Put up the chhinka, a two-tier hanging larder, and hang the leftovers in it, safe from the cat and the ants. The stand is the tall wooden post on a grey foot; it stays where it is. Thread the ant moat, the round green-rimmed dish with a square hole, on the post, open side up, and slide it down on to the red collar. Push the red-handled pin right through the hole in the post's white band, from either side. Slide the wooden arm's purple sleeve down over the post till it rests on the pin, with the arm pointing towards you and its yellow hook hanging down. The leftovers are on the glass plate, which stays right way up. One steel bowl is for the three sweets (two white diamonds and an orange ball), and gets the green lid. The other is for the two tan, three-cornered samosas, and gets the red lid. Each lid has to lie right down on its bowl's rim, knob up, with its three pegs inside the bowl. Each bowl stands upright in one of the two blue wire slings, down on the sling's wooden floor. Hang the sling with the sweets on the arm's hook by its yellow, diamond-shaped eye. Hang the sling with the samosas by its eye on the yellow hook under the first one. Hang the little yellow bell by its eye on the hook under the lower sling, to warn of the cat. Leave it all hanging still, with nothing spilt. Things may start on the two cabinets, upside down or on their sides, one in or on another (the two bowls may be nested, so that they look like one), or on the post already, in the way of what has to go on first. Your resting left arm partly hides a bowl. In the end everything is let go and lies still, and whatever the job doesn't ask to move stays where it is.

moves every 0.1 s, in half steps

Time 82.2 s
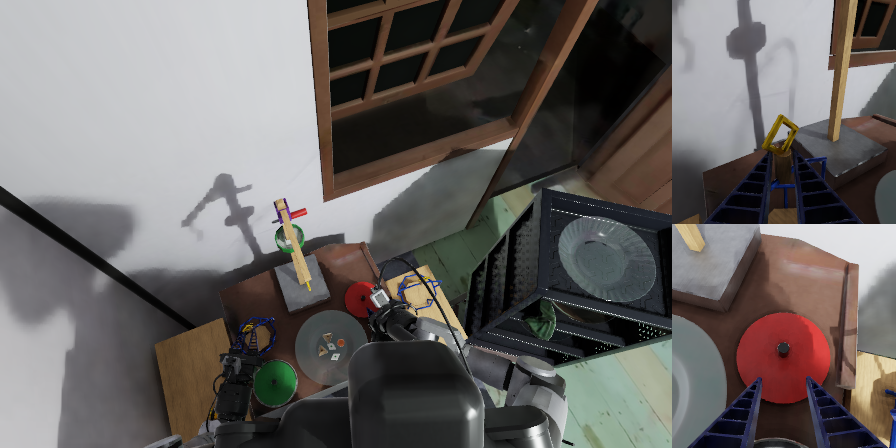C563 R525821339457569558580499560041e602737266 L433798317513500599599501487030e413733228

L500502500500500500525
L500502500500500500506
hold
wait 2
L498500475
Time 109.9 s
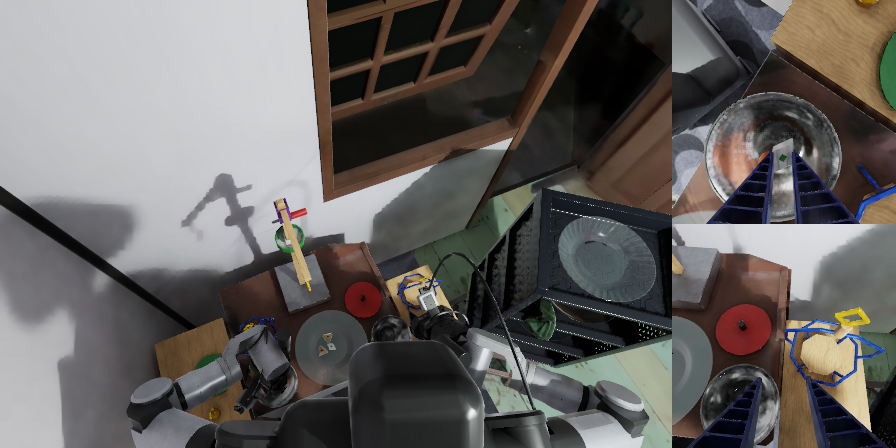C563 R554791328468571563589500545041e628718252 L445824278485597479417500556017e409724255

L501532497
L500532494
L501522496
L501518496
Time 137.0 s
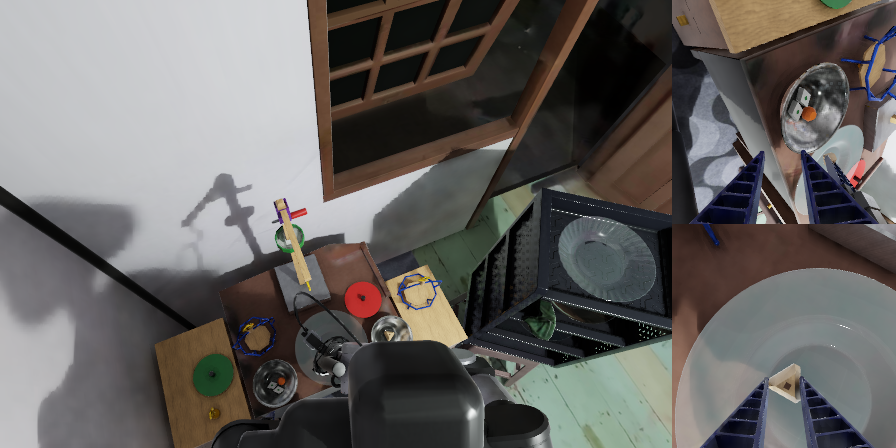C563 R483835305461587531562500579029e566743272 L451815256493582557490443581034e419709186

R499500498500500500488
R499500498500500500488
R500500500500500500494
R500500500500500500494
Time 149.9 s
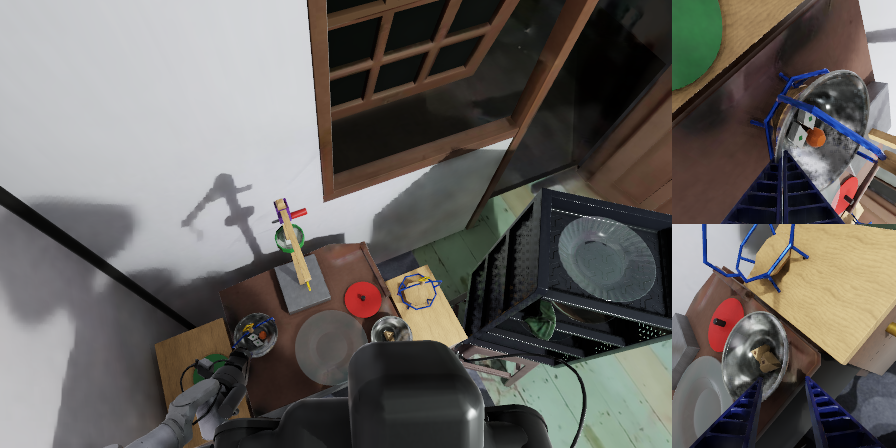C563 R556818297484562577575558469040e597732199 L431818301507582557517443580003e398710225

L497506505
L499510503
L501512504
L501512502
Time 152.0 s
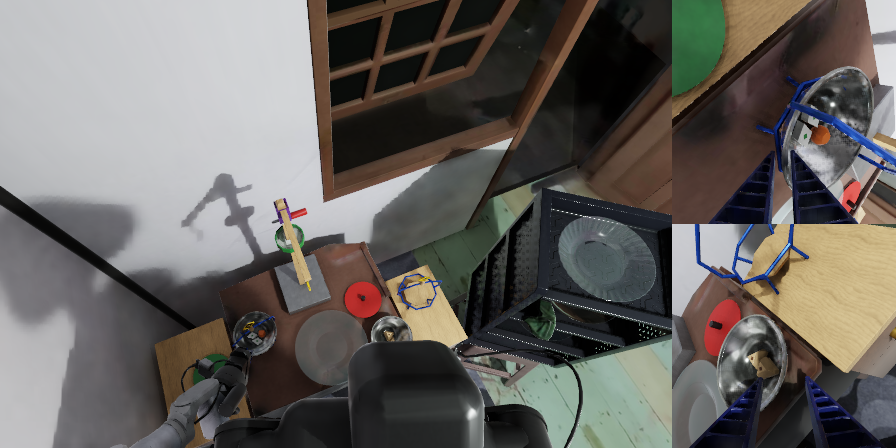C563 R556821301485562577576557469040e596735202 L430820300507582557516443580016e398711224

R492534540 L496456476
R492528534 L495442466
R492522528 L497438465
R494514519 L498452473
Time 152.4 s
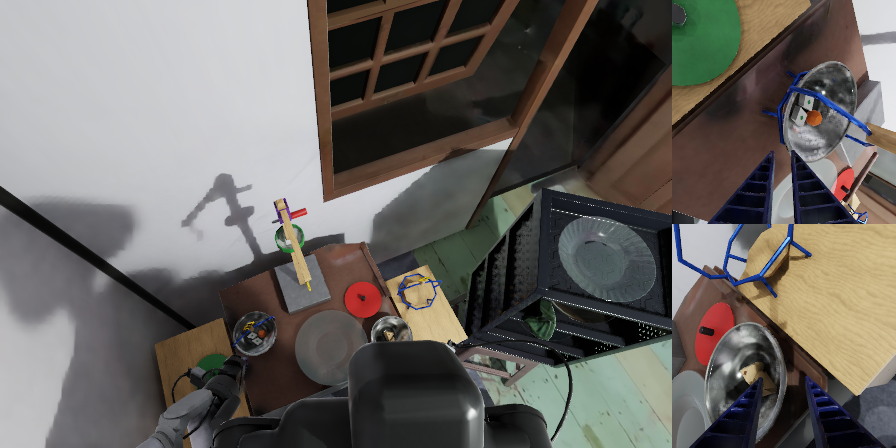C563 R555827307485562577576557469040e594739209 L429810293507582557516443581016e396702220

R494512519 L495478478494498515500
R494514521 L489492478486496528500
R494508515500500500460 L496500487485498530500
R497502503500500500460 L494506494487500532500e511546513
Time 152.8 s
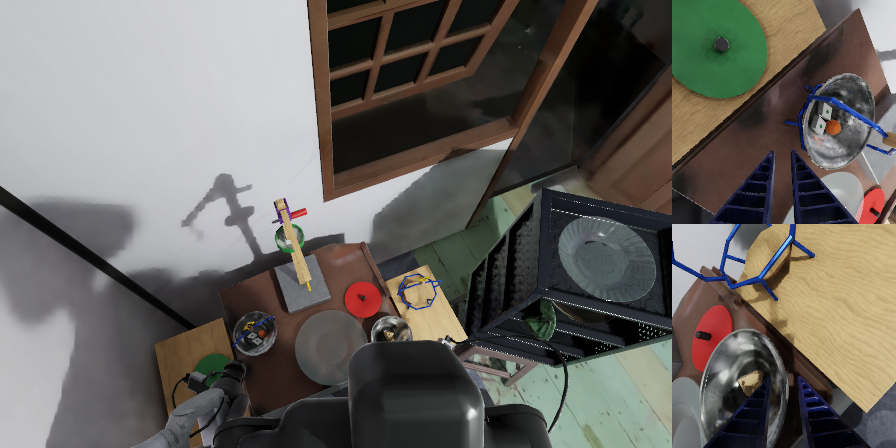C563 R555829310485562577576557469016e594741212 L425810288488587548524456586016e395703222

R497482499499500503475 L497506497487500532507e518560511
R497464499499500503494 L493504498485498532507
R496444501 L489500506487500532512
R492436501 L485498507487502532509
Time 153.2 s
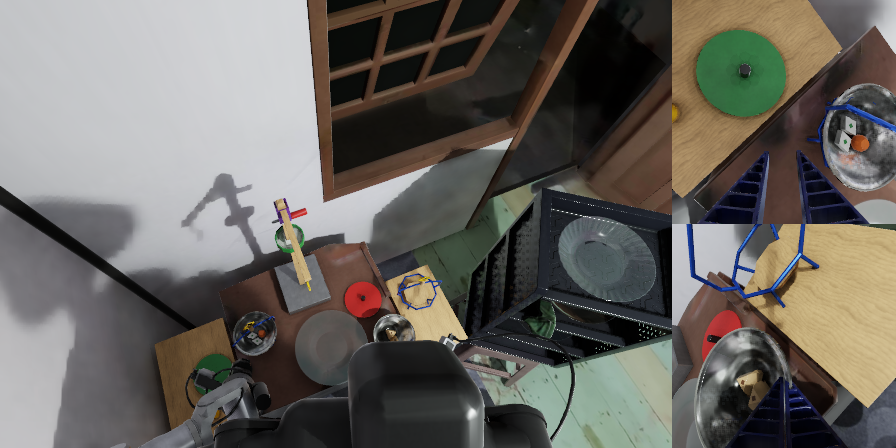C563 R555821310485563576575557468004e599739212 L422811286466586537533474591028e400715226

R492444501 L470502505488504533514
R494456500 L460508507490504535511
R495476497e501494491 L456518502492502532507
R496492499e493500492 L465524497495500523500
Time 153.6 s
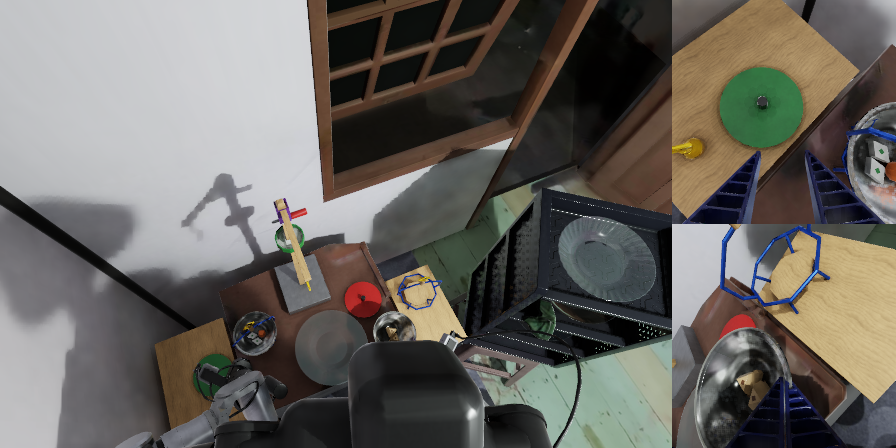C563 R555814310484563576576557468004e603736211 L415814285447579531538489592041e405724230

L469522495495500518500e522528497
L474516498497500516500e520524496
L485508499499500509500
L489508499498500507500
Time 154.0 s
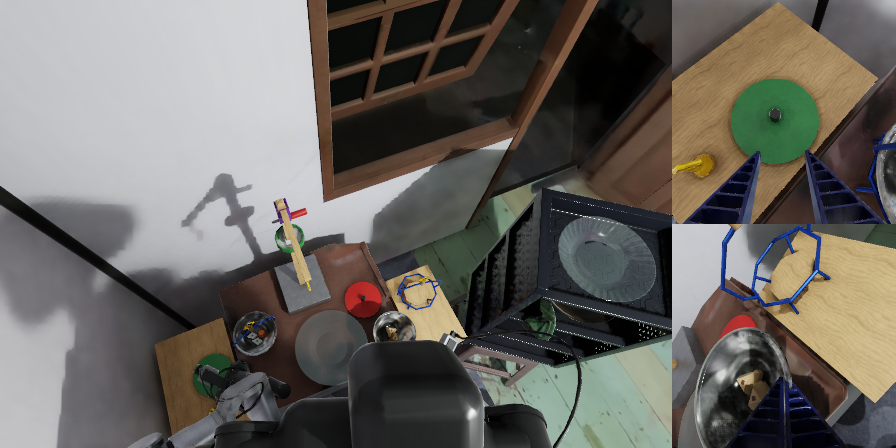C563 R554814310484563576575557468004e602736210 L410818284441575529539496592041e408728229

L490508501500500506500
L488508502500500506500
L490506501500500506500
L493506504500500506500
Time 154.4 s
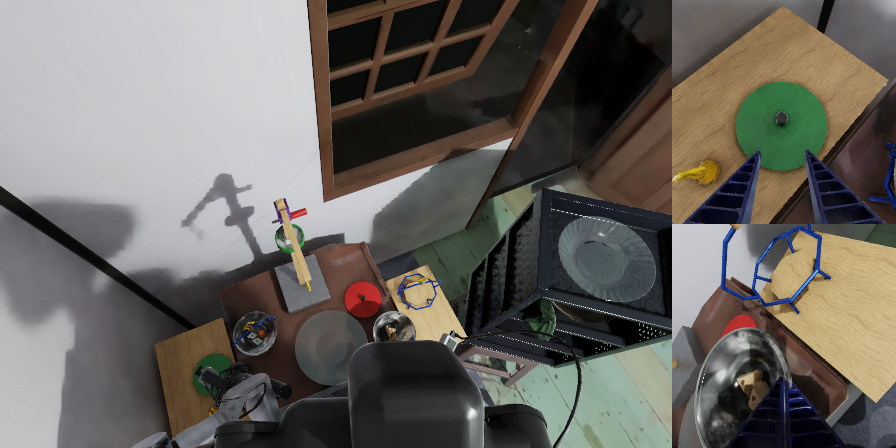C563 R554814310484563576575558468004e602736210 L408820283437573528539499592041e410730230

L492504502
L492504502499500504500
L492504502500500506500
L497502505
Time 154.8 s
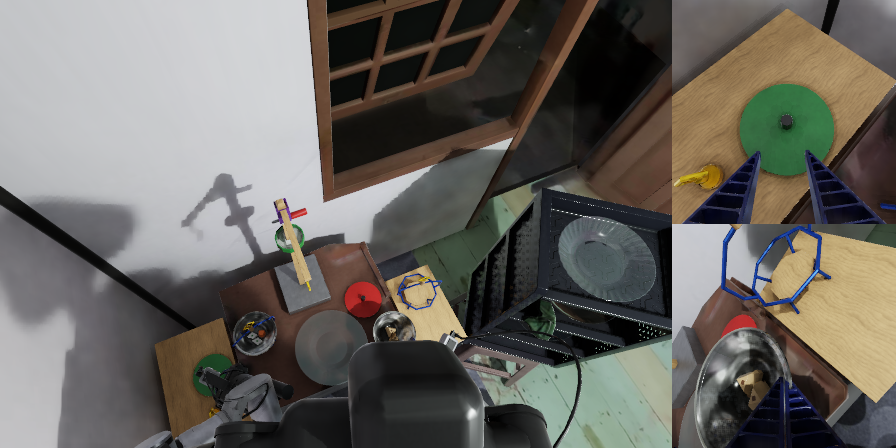C563 R554814310484563576575558468004e602736210 L407821282435571527539501592041e411731230

L500498506
L498496507
L500498506
L500498506
L500498506
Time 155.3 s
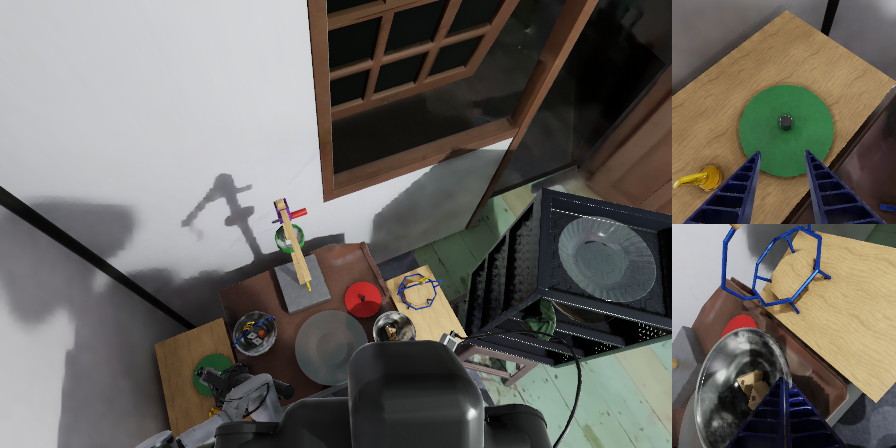C563 R554814310484563576575558468004e602736210 L407821282435571527539501592041e411731230

L499498504
hold
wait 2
R523492505501508497497
R544486511501516496497
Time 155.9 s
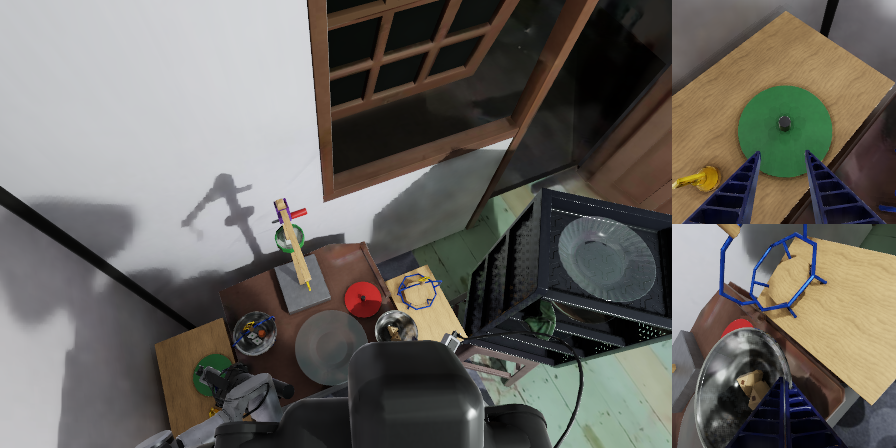C563 R557813311488563577575557466004e601736209 L407821283435570527539500592041e411731230

R570468509498528494497
R585450504498534494497
R585468508500538494497
R580496514500542494497
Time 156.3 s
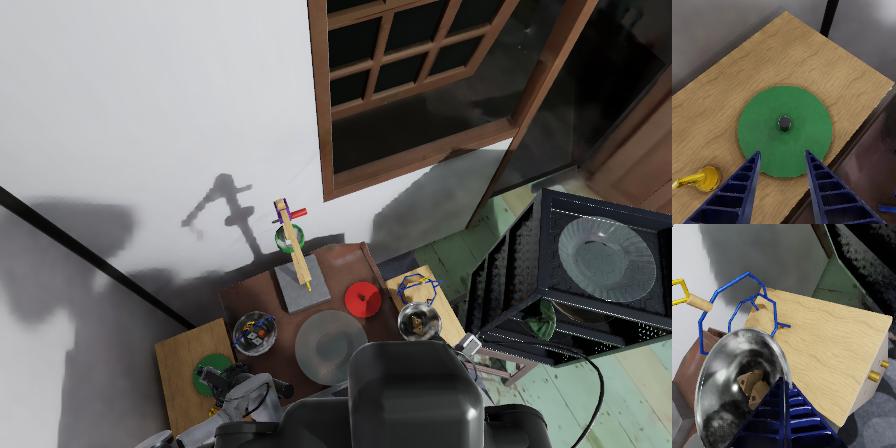C563 R574807313510563577566553447004e598736205 L407821283435570527539500592041e411731230

R556520518499532496497
R536530520499522496497
R515520514499510498497e475516512
R504506505
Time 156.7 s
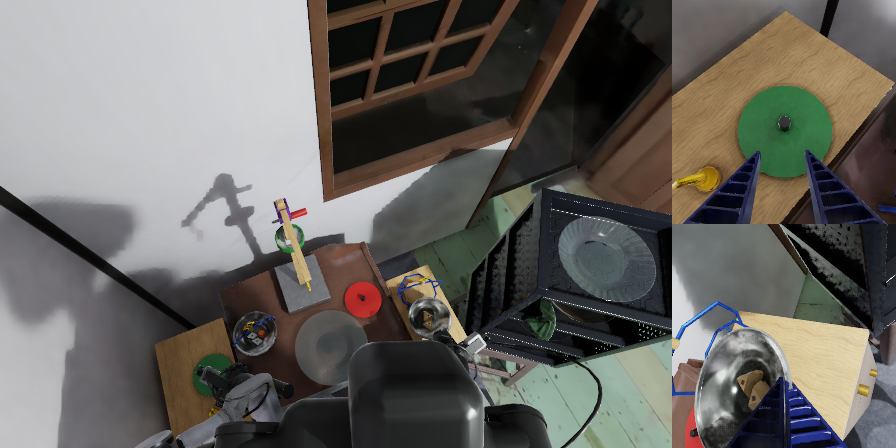C563 R580811316521564574559552438004e590740207 L407821283435570527539500592041e411731230

hold
hold
hold
R497500516498502501497
R494500533
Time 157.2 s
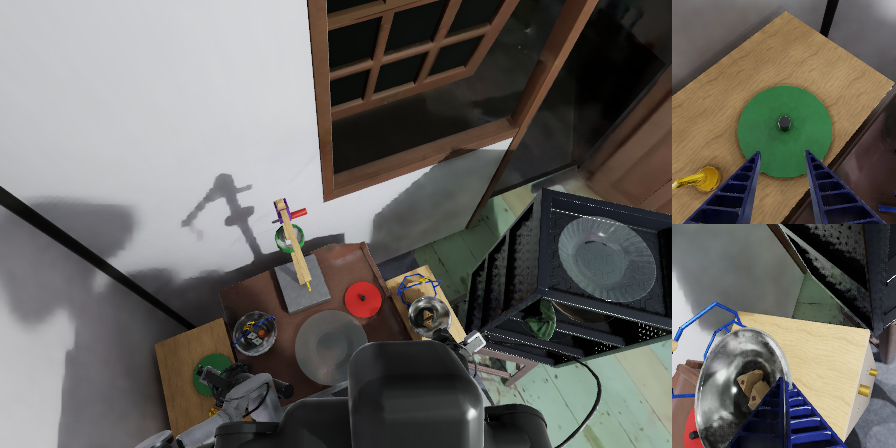C563 R580811318522564573559551438004e590741209 L407821283435570527539500592041e411731230

R489500552
R489502558
R488502561e508520563
R489500558e508518565
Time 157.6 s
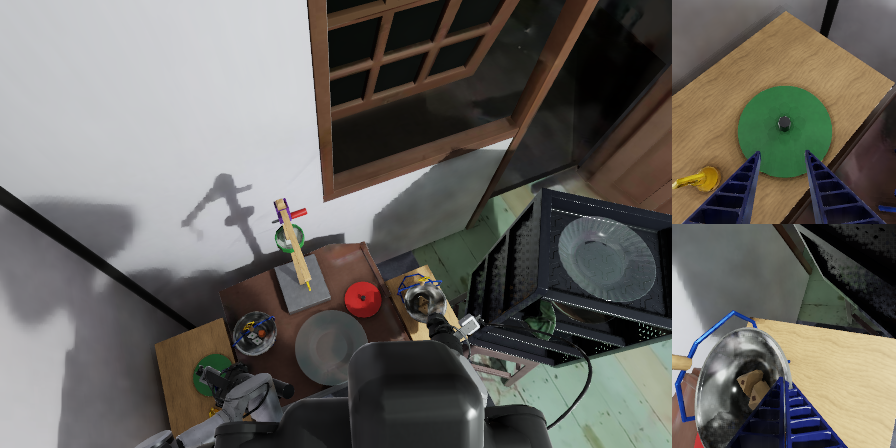C563 R577811329522564573558552437004e590745220 L407821283435570527539500592041e411731230

R490504547
R491508539
R493514532
R495514529
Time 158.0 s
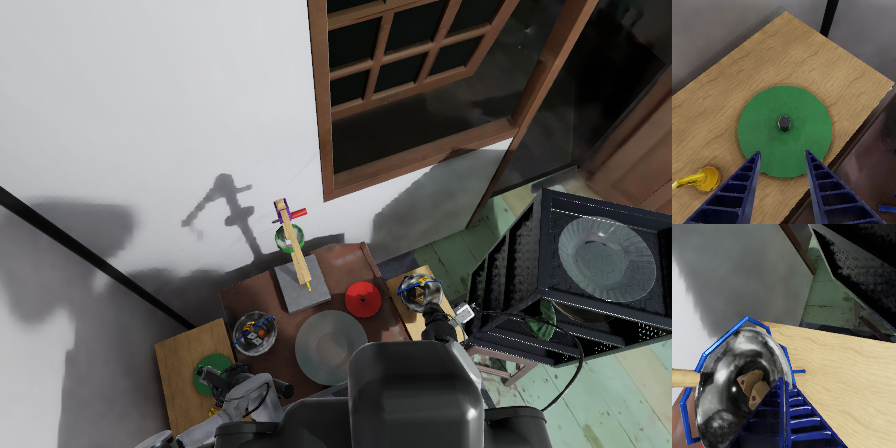C563 R576813337522564573559551437004e590747228 L407821283435570527539500592041e411731230

R497508516e511500526
R497508511e514500523
R497514511
R495514512
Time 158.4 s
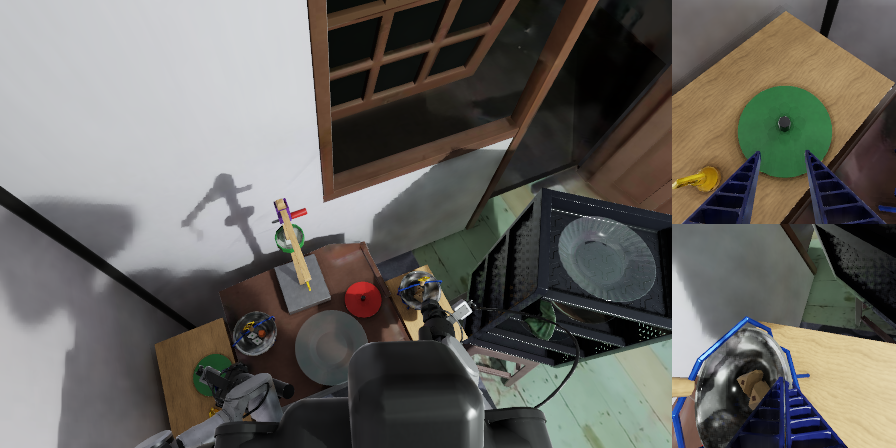C563 R576816339522564573559551437004e591748232 L407821283435570527539500592041e411731230

R496508508
R497506505
R497508505e509498514
R497508505e511498515
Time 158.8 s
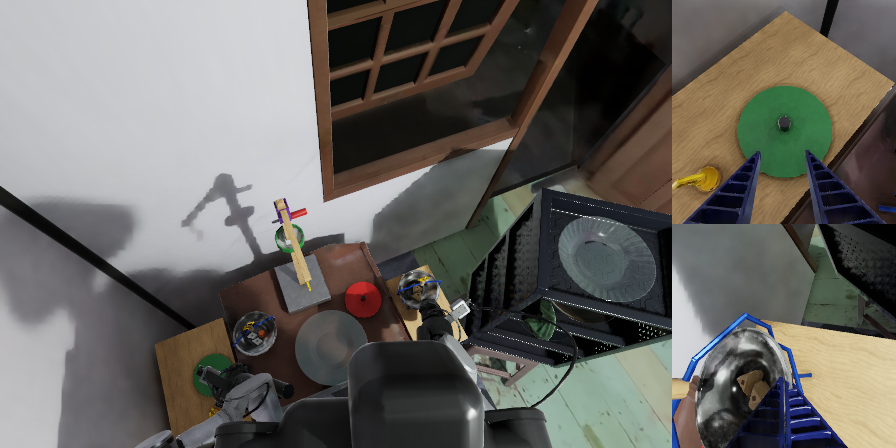C563 R575817340522564573558552437004e591748234 L407821283435570527539500592041e411731230

R501508504
R501510504
R499508504
hold
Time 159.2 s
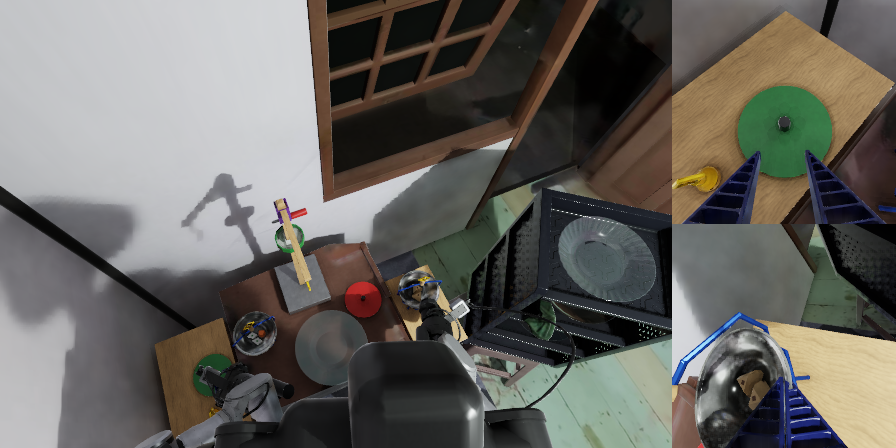C563 R575819341522564573559551437004e591748235 L407821283435570527539500592041e411731230

hold
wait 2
R498500501498500501514 L489514506
R500500500498500501514 L476530510
R496482480500500500510 L464538512
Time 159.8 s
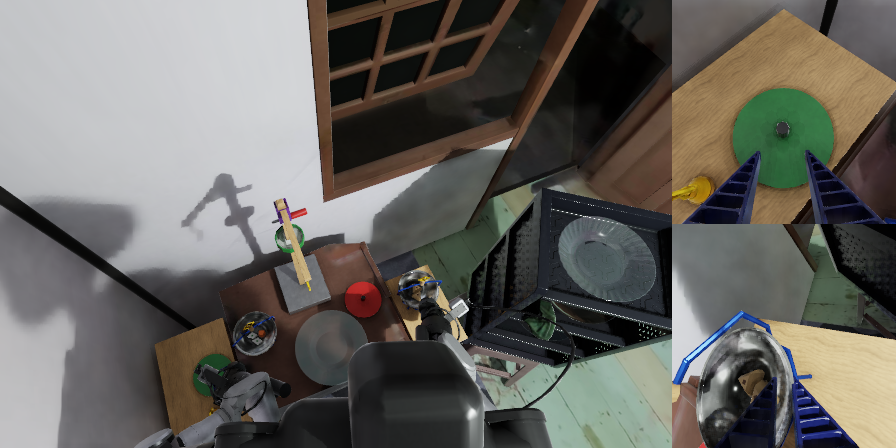C563 R575818341522565573558552437015e591748234 L404825284435571528540500592041e411732231

R491468461 L464542514
R486460450 L468534512
R485456448 L475526508
R487466460 L484518503
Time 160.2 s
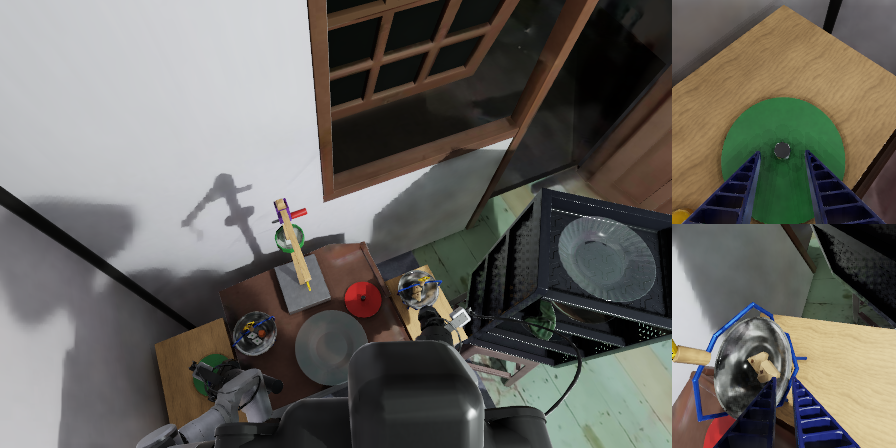C563 R572810332522564573558552437016e592746227 L398831287435570528540501592041e412733233

R472466484494490496500 L486516502
R456458502492480488500e516500529 L487518504
R458458512495482491500 L489514504
R454468515495480491500 L494508500500498500460
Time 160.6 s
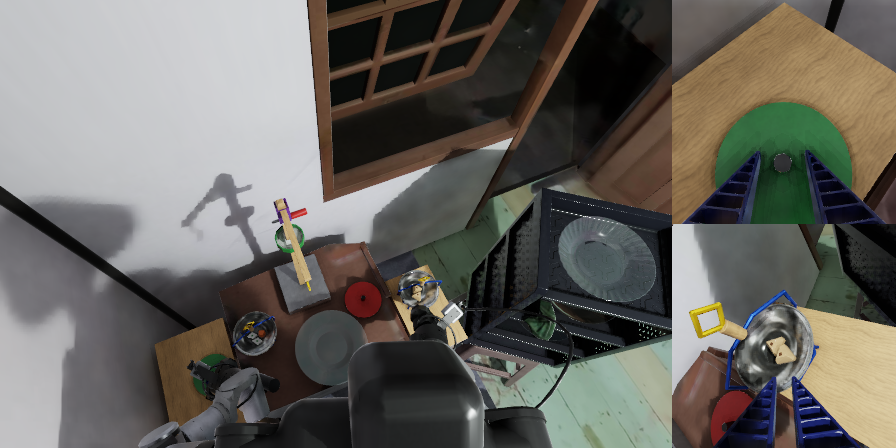C563 R564803332518566573569545443016e594746230 L396834288434570528540501592034e413733234

R445470518494476487500 L499504498500498500460
R449472517496480489500 L502502499499498498474
R444480514498482488507 L502488499499498498487
R434488511497478484507 L502474499500500500487
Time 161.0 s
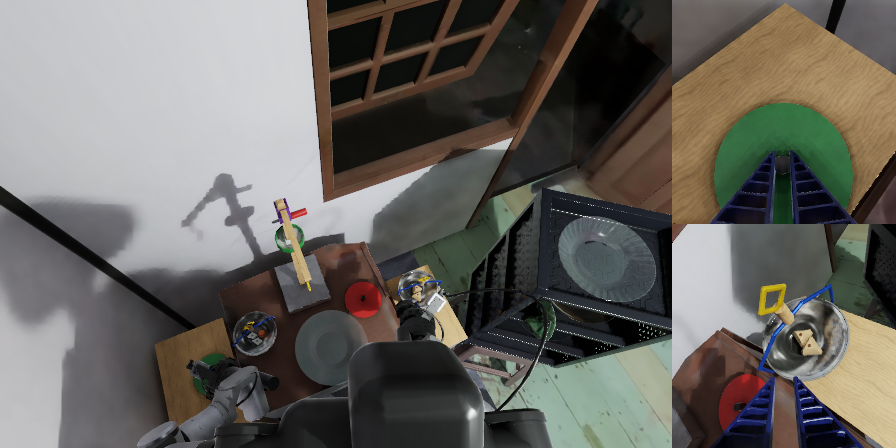C563 R555798335514566573579537451019e592748237 L396833288435571527539500592014e413733235

R437492508498480486500 L499474498500500500487
R440504503499482485507 L500468494
R434514498503480482507 L498456494e483482480
R437516495503480484500 L501460496e488484481
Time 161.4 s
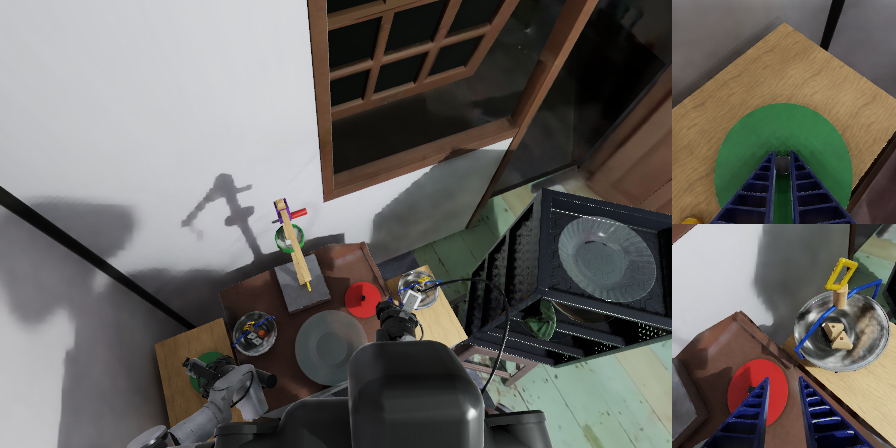C563 R540798336511564576590526466029e585749244 L396824288435571527539500592014e409729232

R443528491505480484506 L501470496
R444540489507480483506e484500522 L501472496
R453540486504482486500e489500525 L501478496
R461544491507478483506 L501490496
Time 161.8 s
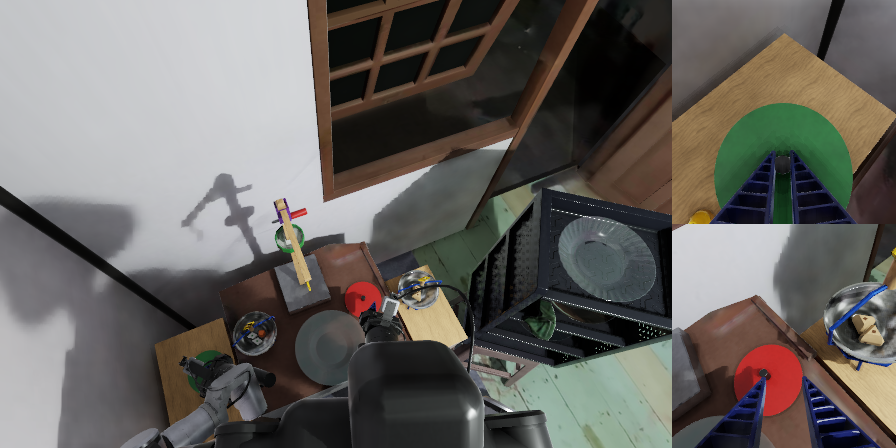C563 R530805335506558581596518480035e581750247 L396819289435571527539500592014e407727231

R463556491511474482506 L498498494
R475542489505482488500 L498502494
R487538492505480490500 L498502494
R484540497510472491500 L499502496
